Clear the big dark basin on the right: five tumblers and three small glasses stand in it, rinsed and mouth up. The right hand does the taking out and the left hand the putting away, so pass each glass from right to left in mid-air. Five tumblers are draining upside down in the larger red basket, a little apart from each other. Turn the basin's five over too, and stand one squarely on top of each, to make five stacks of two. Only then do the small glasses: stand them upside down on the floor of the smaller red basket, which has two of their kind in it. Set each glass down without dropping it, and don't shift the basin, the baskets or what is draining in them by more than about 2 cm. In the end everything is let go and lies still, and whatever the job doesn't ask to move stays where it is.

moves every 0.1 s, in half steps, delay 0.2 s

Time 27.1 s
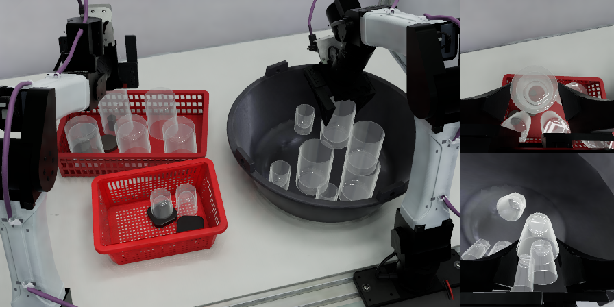C546 R551697473487595528591500542066 L432678484496542590600501503090

R468368481489502534490 L523374446510496478500
R450394462480502544490 L532406444508496465500
R446432454477500539490 L527446454503496468500
R429446449476498543490 L531468448500494463500
R418446453479500548490 L539480442500496456500
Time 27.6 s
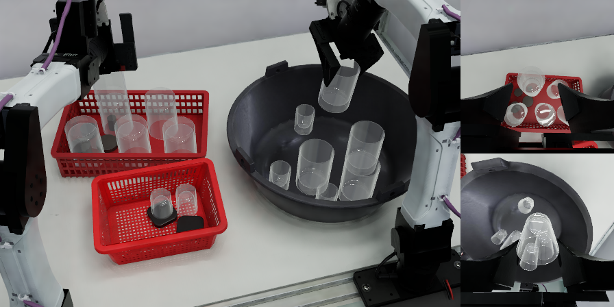C546 R548676475474593527591514540066 L435659476499536593599490505090

R421446462483500545490 L538484444498498460500
R412436466486500550490 L541468443504496455500
R402430463486500552490 L542454445507496452500
R408434464489500549490 L537460450507496458500
R398426462488498553490 L540456451508496455500
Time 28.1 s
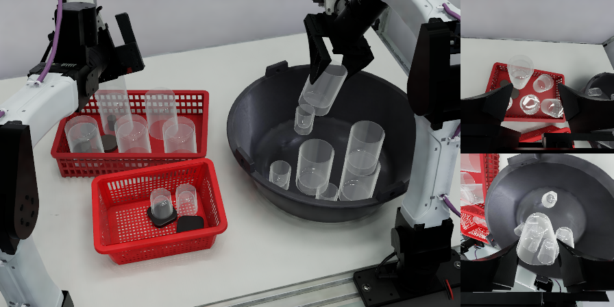C546 R539672470457589518587535533066 L441659468504537593595470508090

R395420459489500555490 L542452451511494451500
R408422464492498552490 L537458456510496457500
R402416463491498556490 L538454452510496455500
R398412456490498559490 L538450452511494451500
R410414457493498554490 L532456459510494457500
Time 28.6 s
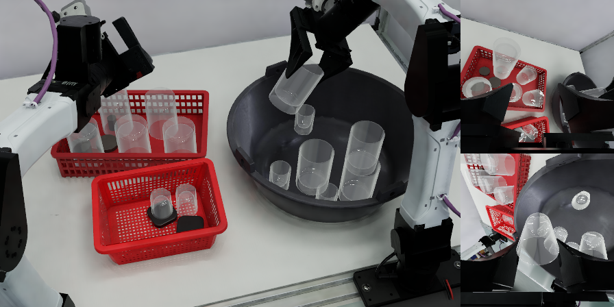C546 R526668466440579512579555526066 L448656460509532594585448509090

R404404451494498559490 L535456456510494455500
R400394450496498561490 L533454455511492451500
R412398457497498557490 L526462459509492459500
R407394454496496561490 L529458456510490455500
R404390455495496563490 L529452456511488453500
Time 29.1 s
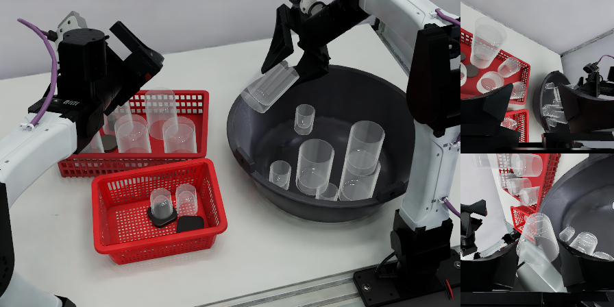C546 R513664461425566509566573516066 L456653452516526595569428508090

R417396456497494557490 L523460461509490459500
R411388453498492562490 L524458459508488455500
R409378454499494564490 L522456458509488453500
R423386456501492558490 L518464464507488458500
R425382455501492558490 L517464461509488459500
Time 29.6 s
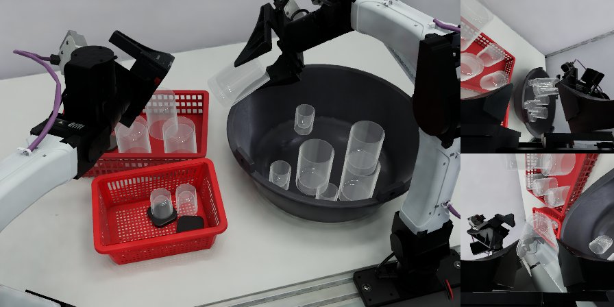C546 R499659457413548509549587506066 L463649444518518597550414507090

R434380461505490557490 L511464468509488461500
R443386459506492554490 L510468470508488463500
R451388460507490550490 L507470473507490467500
R461390460510490548490 L504470478507488469500
R473394463513490545490 L501472480506490471500
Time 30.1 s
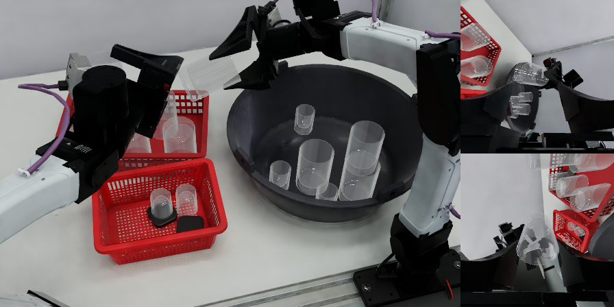C546 R488654454405530509530595496066 L469646437518511598531405505090

R479400463513490543490 L499476481505490472500
R483402462514490539490 L498478483505492474500
R483406462515490537490 L498478483505492474500
R488410461516490533490 L497480487504492478500
R491416464516490531490 L495480486505492474500
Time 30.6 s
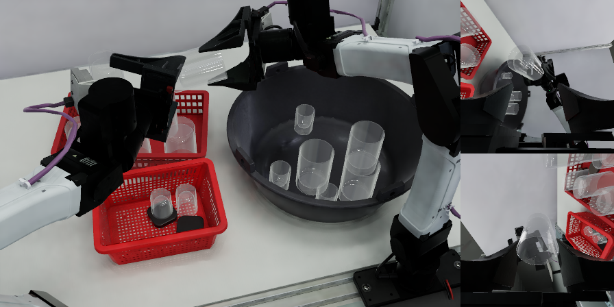C546 R483651454402517511516598491066 L471644434517507598517402504090

R494422467517490529490 L495482488504492470500
R498428470518490526490 L492486490504492476500
R498432470519490522490 L491484494503494482500
R498438470518490517490 L488484497503496488500
R498444470517490515490 L490486497502496492500
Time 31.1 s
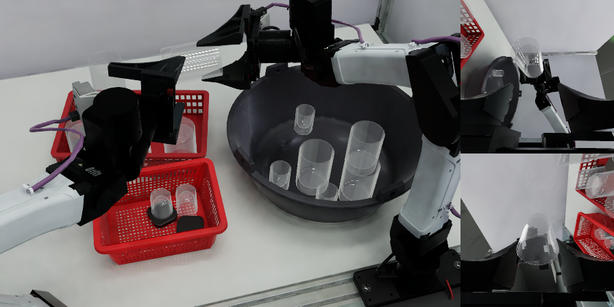C546 R482647453401508511507599491066 L473643433515503599504400503090

R498448470515490512490 L491490495
R498448470515490512490 L491492495
R498448470517490513490 L491494495
R498448470517490513490 L493494496
R498448470517490513490 L493494496
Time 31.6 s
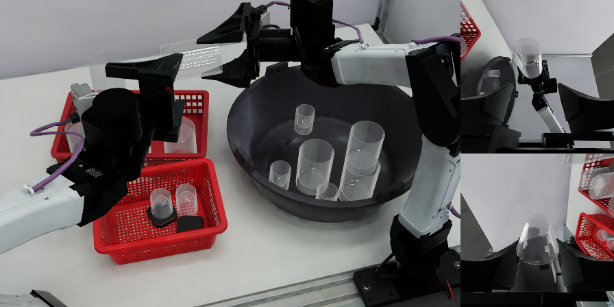C546 R482646453401507511507599491066 L472642433514502599502400502090

R498448470517490513490 L493494496
R498448470517490513490 L493494496
R500450471515492512490 L493494496
R502456478514494510490 L493494496
R506464487510498509490 L493496496
R504476495507500506490 L495498496
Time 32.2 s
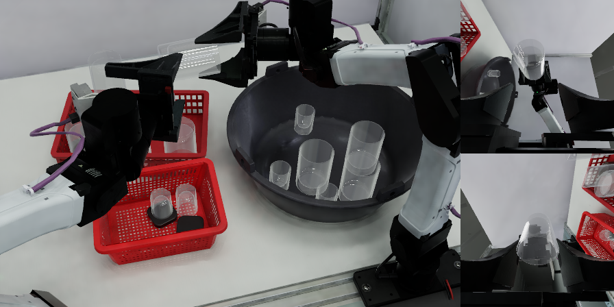C546 R482643450400504507503600496066 L472641433514501599501400501090

R502484499 L498504499
R502488499 L500508500
R502490499 L500508500
R502490499 L500508500
R502490499 L500508500
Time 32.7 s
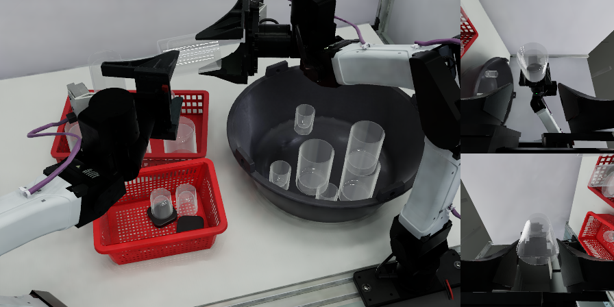C546 R482641449400502507501600498066 L471640432513500599500400500090

R502490499 L502508501
R502490499 L502508501
R502490499 L500508500
R502492501 L500508500
R502494501 L502508501
L502508501
L502508501
L502508501
L501506511
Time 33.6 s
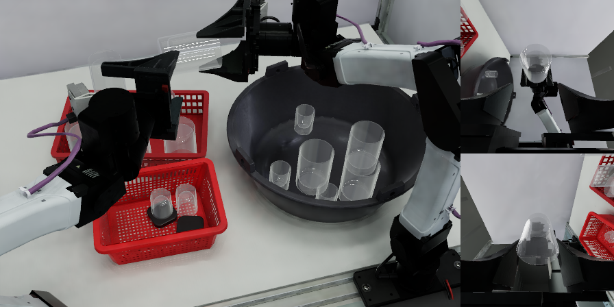C546 R482640449400501507501600499066 L471640432513500599500400500090

L501504521498502501500
L501502550498506501500
L504494578498508499500
L507480566503510497500
L519462565508512492500
R499500496 L525464569510512492500
R500500494 L521466568508510494500
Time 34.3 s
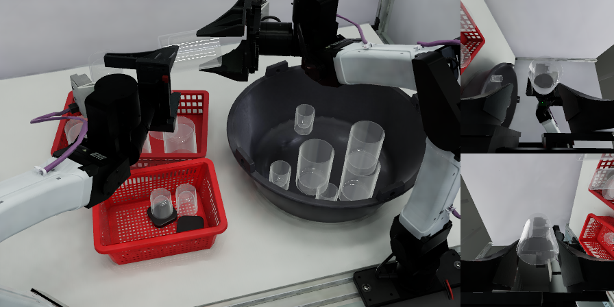C546 R482640450400501509501600499066 L470644442514505599502400505090

R500500494 L517472559507508496500
R500500494 L512476530507506498460
R499498496 L508474515507504498460
R499498496 L506480510504504499460
R499494498 L506494510499504502460
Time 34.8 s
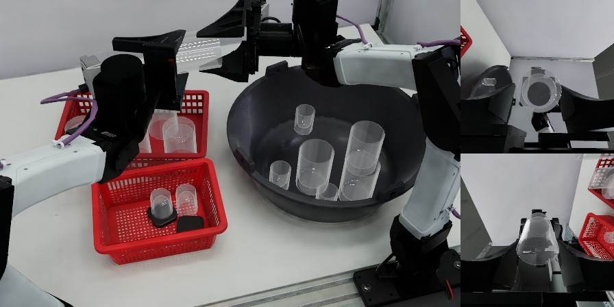C546 R482641450400502509501600498066 L473641451516501599499400502065

R499494498 L506494510499504502460
R499494498 L506494510499504502460
R499494496502496501526 L506494510
R499494496502496501526 L506494510
R499494496502496501525 L506494508
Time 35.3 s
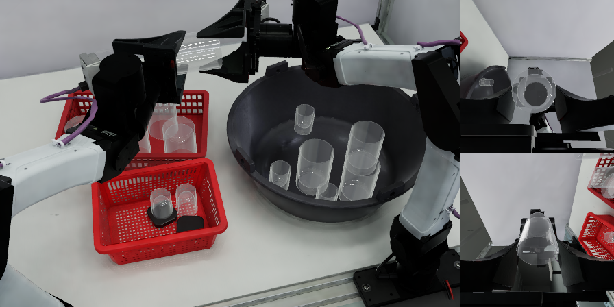C546 R482641450400502509501600498066 L473641451516502599499400502065

L503478505506502500490
L500478500509500498490
L500478500509500498490
L498478499509500498490
R508502500 L494474498509500498490
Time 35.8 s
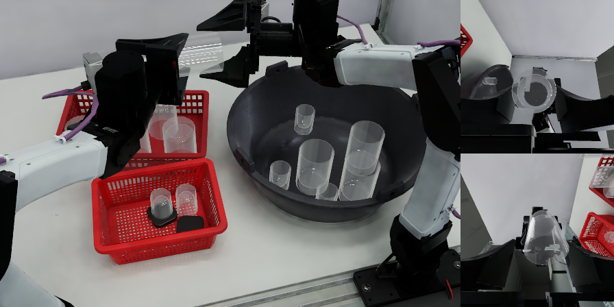C546 R482640449400501508501600498091 L473643452518505598500400505065

R518502501 L488472497509500498490
R545508504501500496500 L475466493508500500490
R569512504500500492500 L461460491508498502490
R591524508502504476500 L453466498506498514490
R600538513502506463500 L451472505505496528490
R599558510499508450500 L464486519503500540490
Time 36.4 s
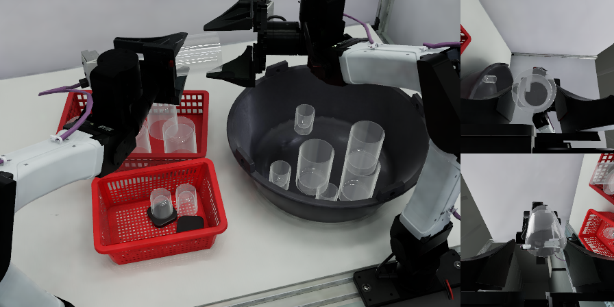C546 R489638449400502507502600500091 L471642452520506598501400505065

R592576506493506442500 L483480524506506545490
R570586501485504448500 L496470522511508536490
R576596496482504445500 L495480526510508538490
R583598494482504443500 L494486529509508542490
R575586498485506450500 L493478527511506534490
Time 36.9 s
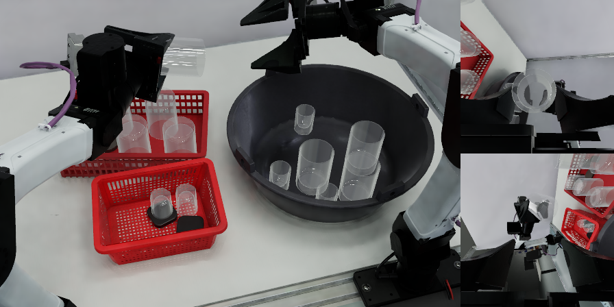C546 R504640451404524513524597506091 L466647457518516597525404512065

R582590502485506448500 L489476532512506539490
R587602501482506443500 L489476532512506541490
R576594502481506449500 L490470528513506535490
R586592503482508445492 L489474534513506537490
R590592496482506443492 L489480534512506541490
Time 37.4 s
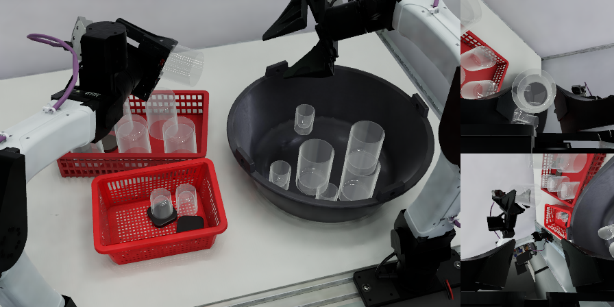C546 R517646453413545518547588506091 L464651463518525595548414513065

R582582496482506452493 L491474533513504535490
R590584496481506447500 L488476536512504539490
R595584493480506445500 L486478538511504542490
R583576494482506452500 L484472535513504537490
R591576494481506449500 L483476539512504539490
